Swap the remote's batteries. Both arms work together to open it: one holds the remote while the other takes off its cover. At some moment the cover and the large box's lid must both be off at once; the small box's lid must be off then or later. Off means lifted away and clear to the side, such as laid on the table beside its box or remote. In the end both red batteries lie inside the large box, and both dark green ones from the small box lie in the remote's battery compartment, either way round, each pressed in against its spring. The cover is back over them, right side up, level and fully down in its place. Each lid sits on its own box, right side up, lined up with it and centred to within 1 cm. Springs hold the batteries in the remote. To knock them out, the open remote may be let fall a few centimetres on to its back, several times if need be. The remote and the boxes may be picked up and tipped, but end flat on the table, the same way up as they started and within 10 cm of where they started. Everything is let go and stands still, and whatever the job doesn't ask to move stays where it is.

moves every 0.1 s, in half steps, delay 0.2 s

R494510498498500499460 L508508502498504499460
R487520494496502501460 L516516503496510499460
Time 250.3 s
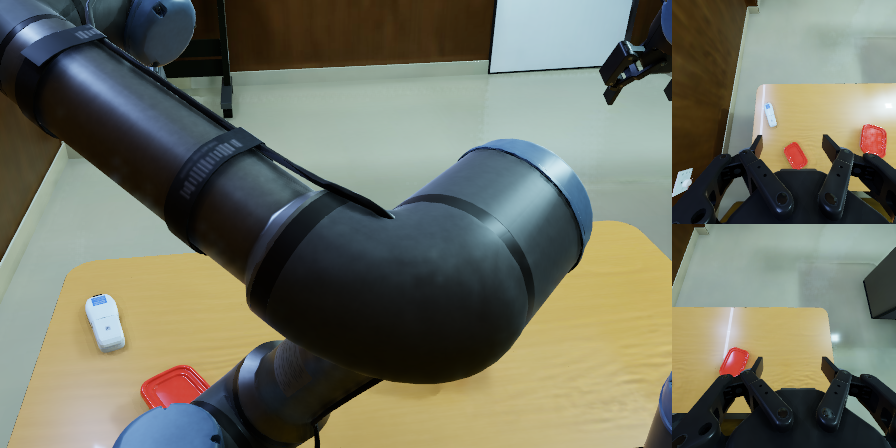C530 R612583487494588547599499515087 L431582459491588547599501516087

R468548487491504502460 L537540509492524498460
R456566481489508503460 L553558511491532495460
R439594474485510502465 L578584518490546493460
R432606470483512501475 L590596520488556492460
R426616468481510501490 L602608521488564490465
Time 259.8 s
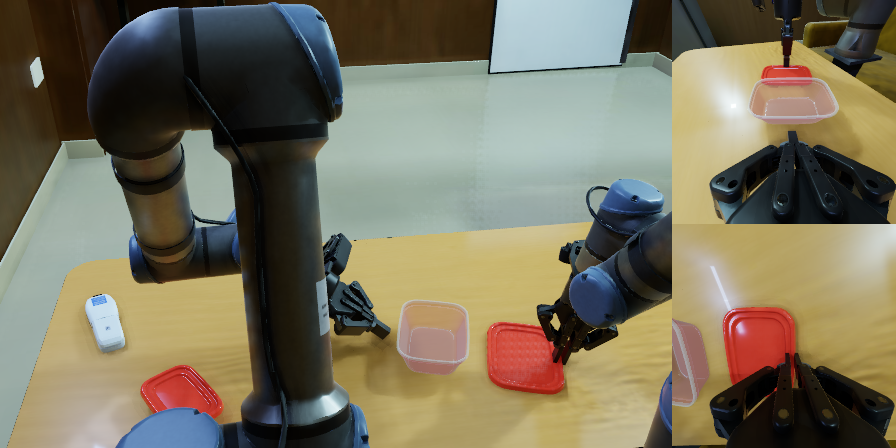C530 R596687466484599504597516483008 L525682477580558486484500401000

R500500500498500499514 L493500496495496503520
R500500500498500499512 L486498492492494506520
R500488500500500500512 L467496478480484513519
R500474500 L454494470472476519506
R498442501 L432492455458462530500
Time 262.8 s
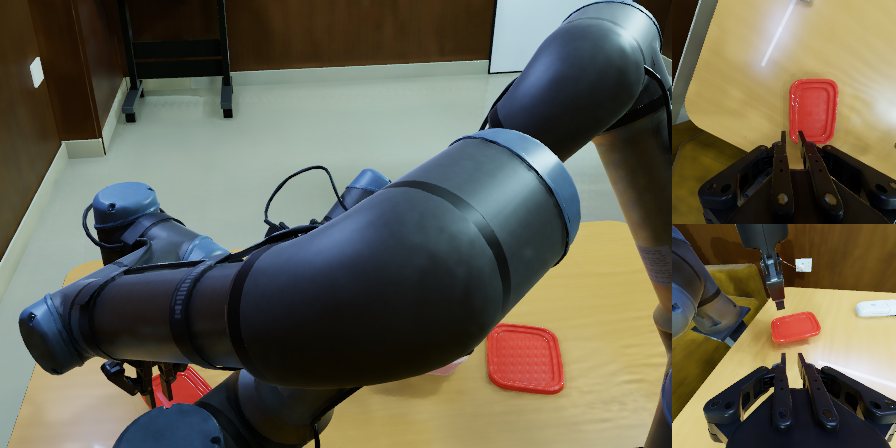C530 R469669451438562452447512584020 L441671426500600500577501563020

R474554497505492510500
R488542499501496504500
R498520499
R500510500
hold
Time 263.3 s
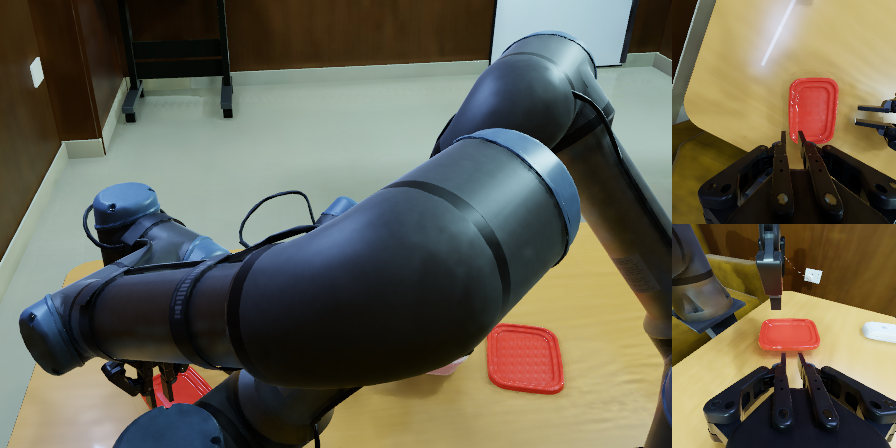C530 R459678450436557448437500578020 L441671425500600500577500563020

hold
hold
R498512499500500500480 L494506505503500497500
R497524497500500500480 L491510510506500493500
R488536490502498501481 L481520522515498485500
R482538484 L475526530519498478500
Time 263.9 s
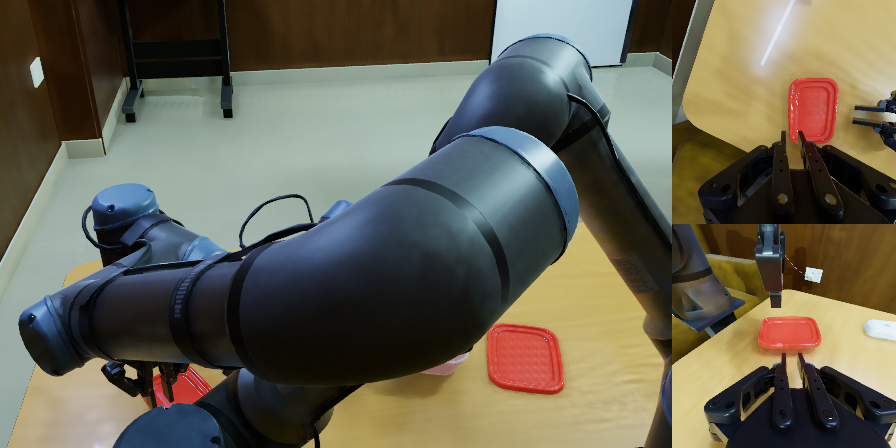C530 R459680450436557448437500577011 L441671426501600500577499563020

R480526484 L476532526516498482500
R484512485 L482534518510500488500
R490502491 L492530506506500495500
R495502496 L495528503
L498514501
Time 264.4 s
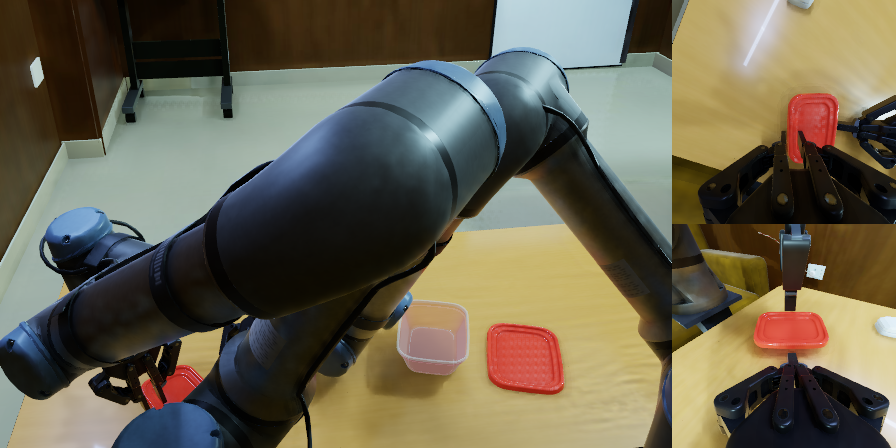C530 R456685447437557448436499577001 L437678431513599511576483563020

L499506502
hold
hold
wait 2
L498500499500500500480
L498500499500498500480
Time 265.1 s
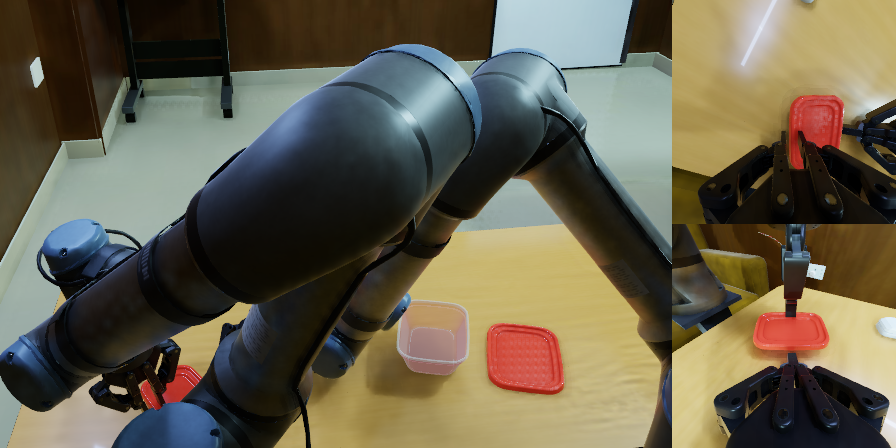C530 R455685447437557448436499577001 L437681431514598512576482563020

L498500499500500500481
L500500500500500500491
L500492500502500499491
L500486500503500497491
L498488501
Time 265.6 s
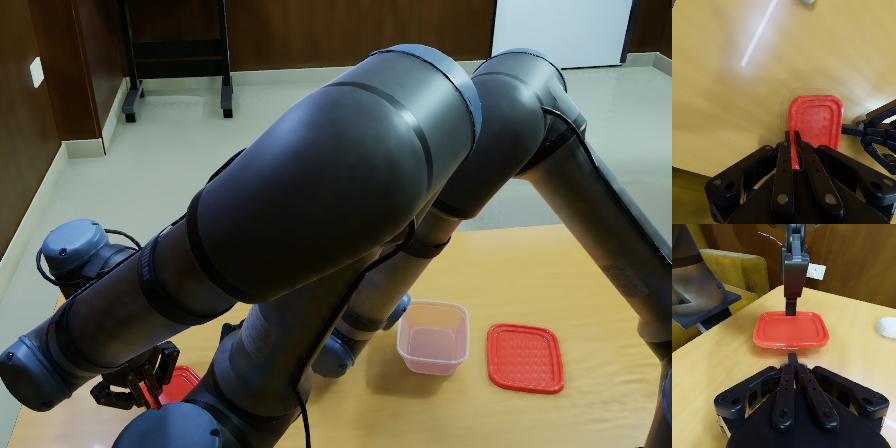C530 R455685447437557448436499577001 L437681431514598512575482563009

L498496501
hold
hold
hold
R492500493
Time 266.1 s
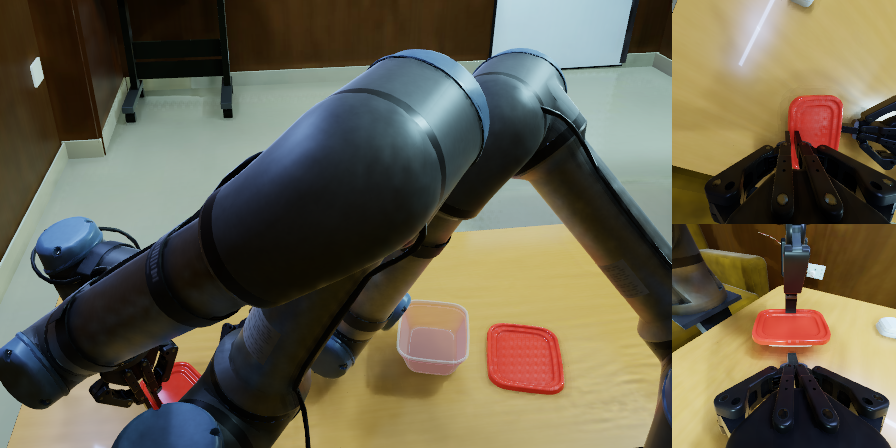C530 R455685447437557448436499577001 L437679431515598513575480563009

R484500485
R482498484
R487498488
R493498496 L502500501501500498491
R497500497 L505500504503500497491
L505500504507500492491
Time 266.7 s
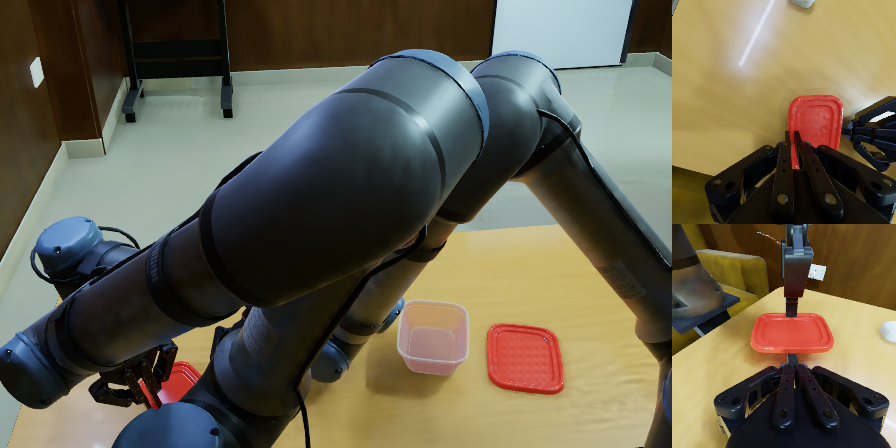C530 R453685445437557448436500577001 L436679431515598513575480563009

L505500504510500486491
L506500502513500483491
L504500501515500484491
L504500501516500482491
L504502501516500480491
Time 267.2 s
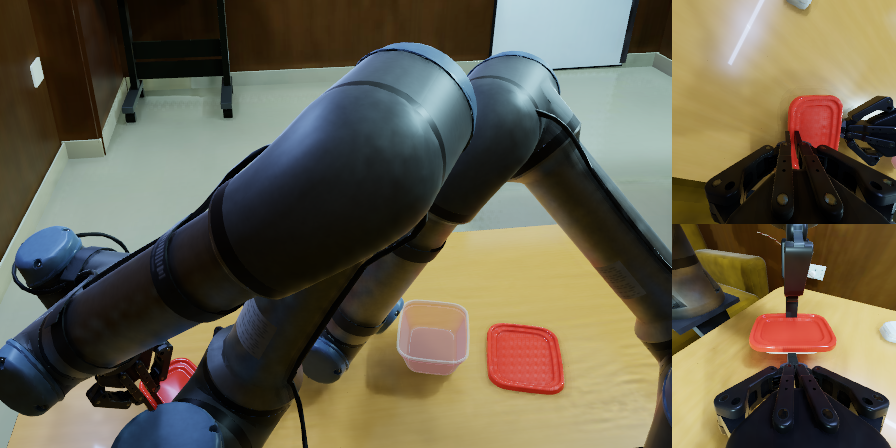C530 R452685445437557448436500577001 L437679431523595519573470561009

L504502501517500476491
L504500501520500475491
L504500501520500475491
L504500499519500476491
L504500499512500487491
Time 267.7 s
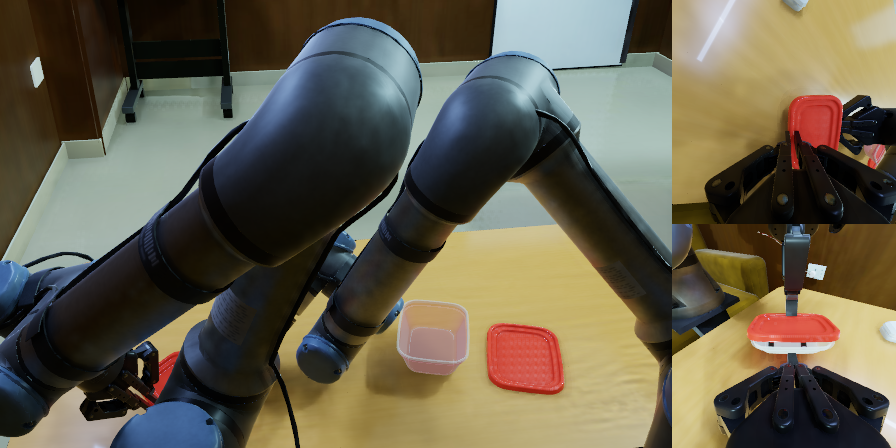C530 R452685445437558448436500577001 L437679431539586532566450555009

L500500500506500495491
hold
hold
hold
hold
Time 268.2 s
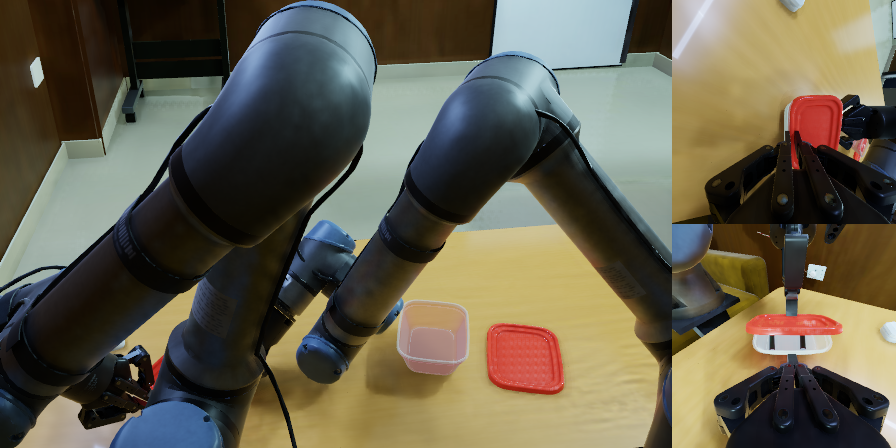C530 R452685444437557448436500577001 L437679431545581538562441552009

R505500504 L502494499496500505491
R510500507 L501488498491500508491
R516498515 L495474494481500522491
R518498518 L488466490472500532491
R516494515 L475466480468500539491
R511492512 L466476474469500537491
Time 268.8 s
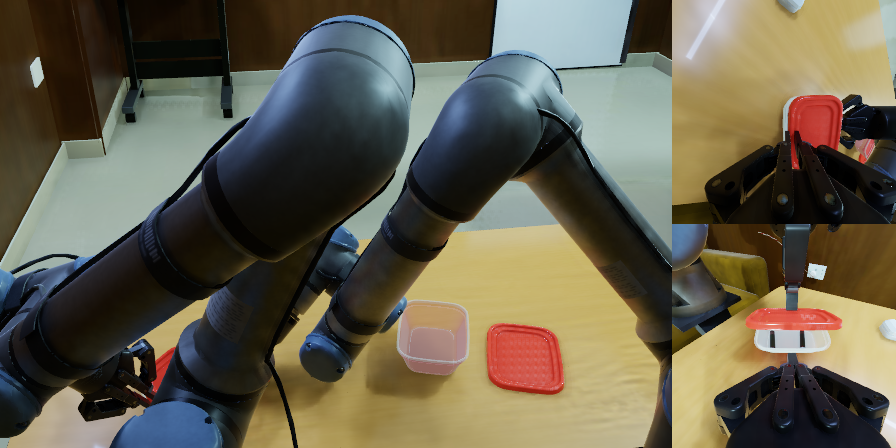C530 R454686445437557448436500577001 L437677431541585534565447554009

R507492506 L470486475478500527491
R503496505 L478490483486500519491
L490496493493500508491
L494498498
hold
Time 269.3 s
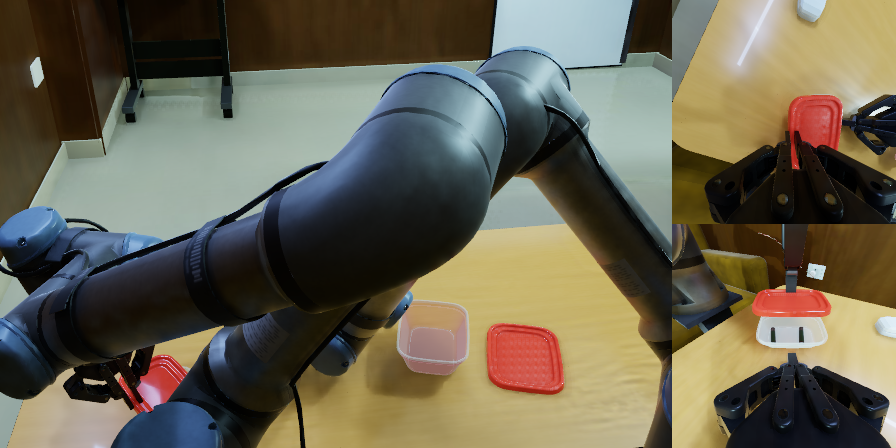C530 R456685447437557448436500577001 L431672426517597514575478563009

hold
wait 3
L488502497
L477506493
L448514485499500502491
L426522481
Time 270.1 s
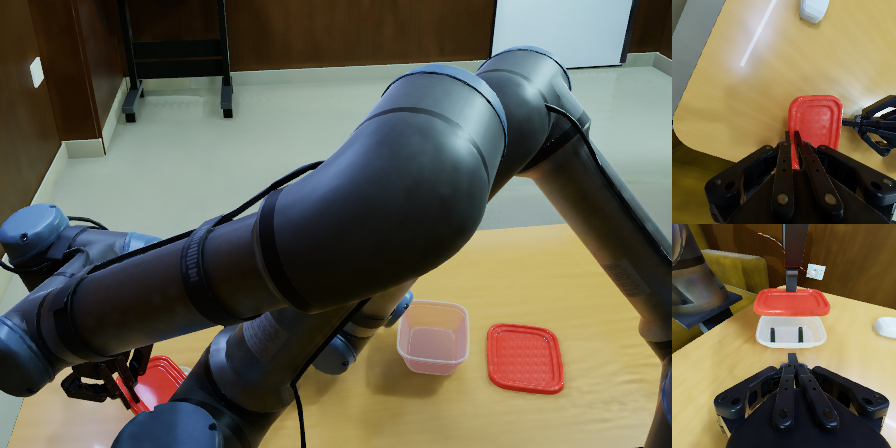C530 R456685448437557448436500577001 L430672426516598513575479563009

L401530474499500504491
L394534471
L413544477501500504491
L438554484
L473552492
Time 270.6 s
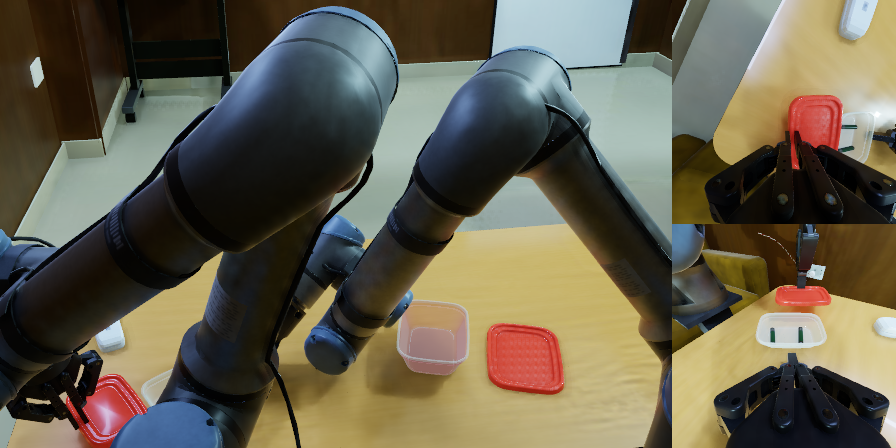C530 R456684448437557448436500577001 L411678421514598513576481563009

L489542495
L501520498
L500508500
hold
hold
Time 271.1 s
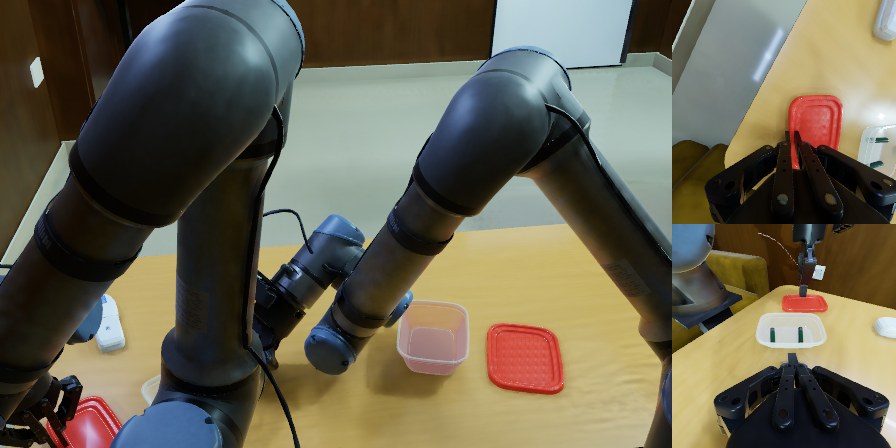C530 R456684448437557448436500577001 L404686419513598513576481563009

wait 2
R504496509500502494540 L502500501500500500540
R507494519501504488540 L502500501500500500540
R516484546503510474540 L501488502498498499540
R524480567507516462540 L501474502496496499540
R536466600511526447540 L496464520489480495540
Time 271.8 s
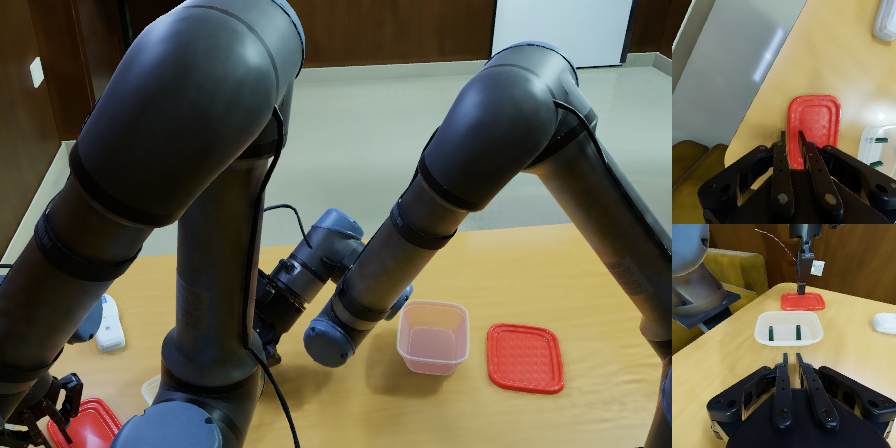C530 R457684450439561449438503578020 L405686419513598513576481563027

R543462617515532440527 L494464536481464493530
R548454635521540435515 L490476564466440488518
R552454638523542434500 L490488576458424488505
R550454637527546437500 L488496590449412489500
R550456631527546441500 L488496592446410493500
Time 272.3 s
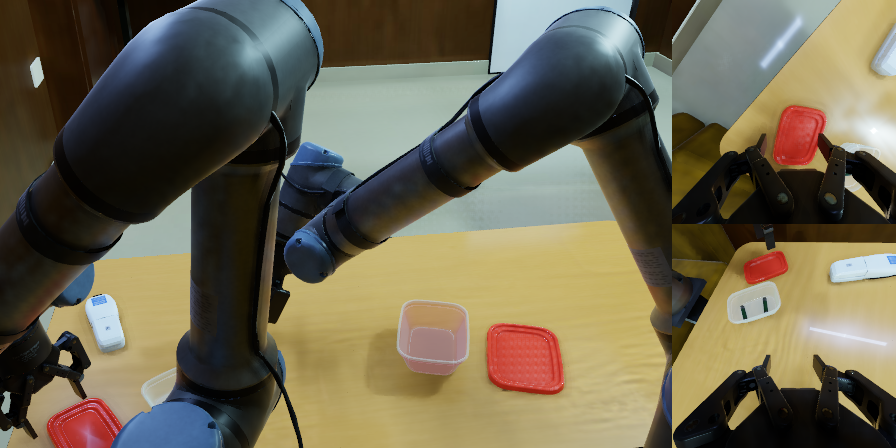C530 R466676475463588470463516591066 L404680427517599502554489583077

R543464612528540454500 L487494596442410500500
R535470594525532464500 L487496594440410506500
R524486561517522476500 L487496594438412513500
R514492539511516484500 L485496594437414517500
R506500514504506493500 L487494594435418523500
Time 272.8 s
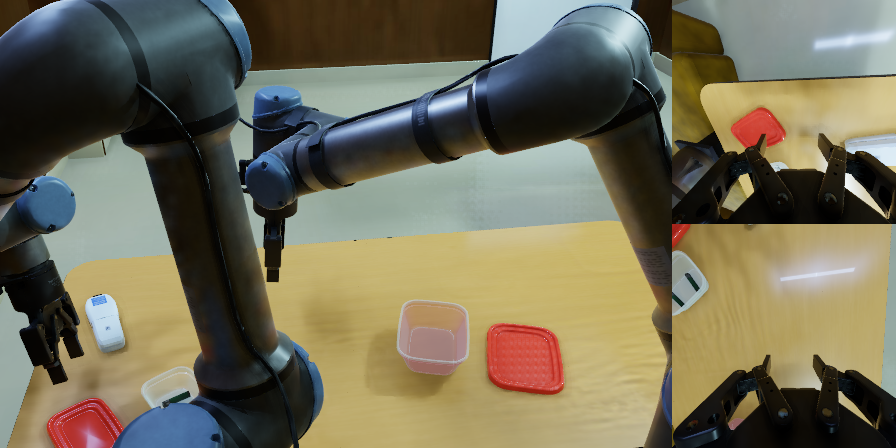C530 R476666501495600497498503600066 L401678449527593474485531594077

R503502505 L487494594434420527500
R501506498 L487494594432424534500
R499506498 L485496594431426538500
R499506498 L487496594429432544500
R501504498 L487496594428434546500
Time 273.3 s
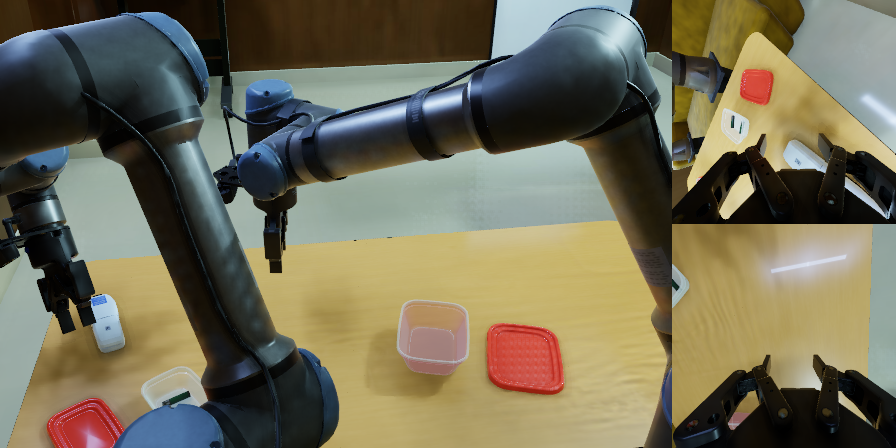C530 R478665505500600500502500600066 L397677471534578448428558539077

L487494594429440550500
L486496592431444553500
L490496578440458549500
L492498564448468541500
L494500542465480527500
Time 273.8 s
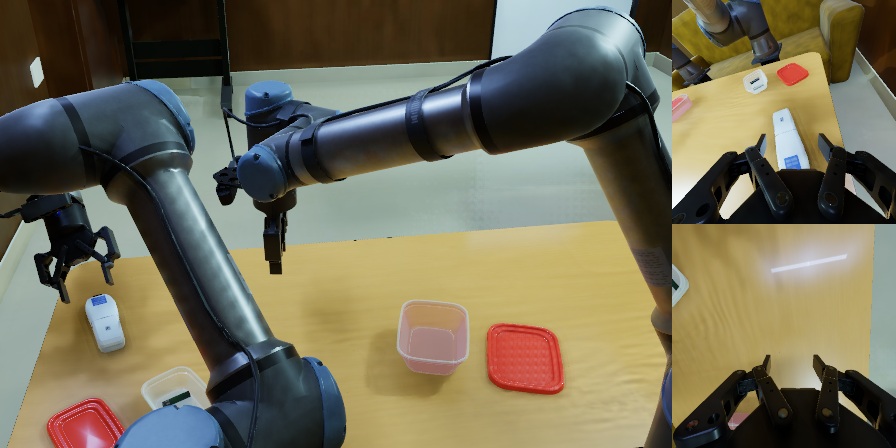C530 R477666505500600500502500600066 L394675491539559429408531475077

L496502528476486518500
L499502510490494507500
L501502504
hold
hold
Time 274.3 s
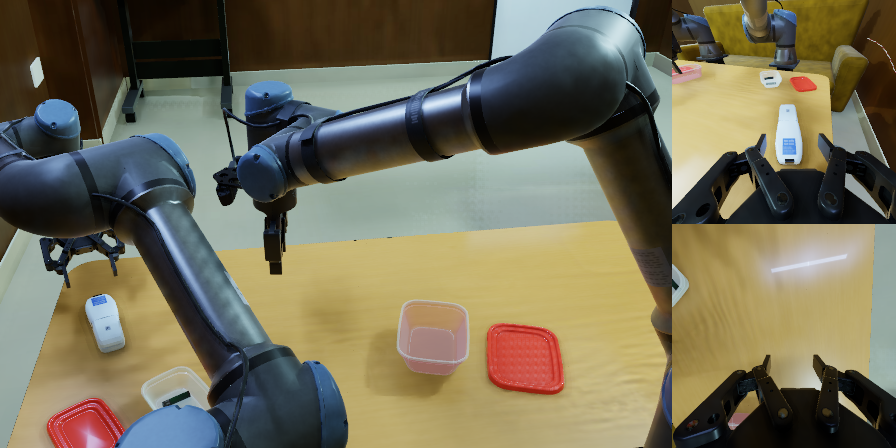C530 R478666505500600500502500600066 L393674500540547421411500455077

hold
L504508493
L508516486
L516534473
L520546468
L515546475
L505536489
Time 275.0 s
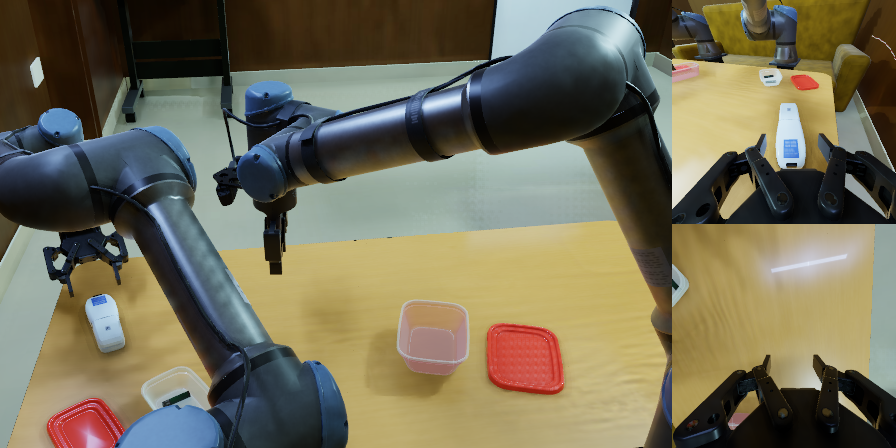C530 R478666505500600500502500600066 L395679497540547421411500455077

L498518499
L499510498
hold
hold
hold
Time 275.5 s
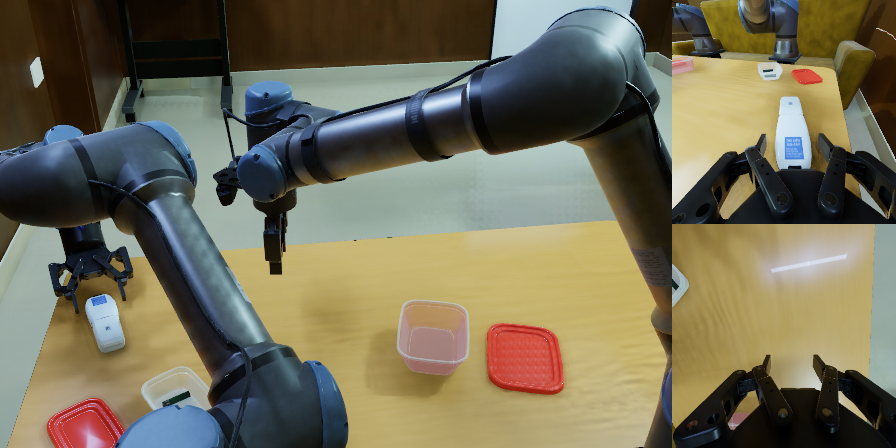C530 R478666505500600500502500600066 L397685495540547421411500455077

hold
L500500500499500502460
L500500500499500502460
L500500500499500502460
L500500500500500500460
L500498500502500501460
L500498500502500501460
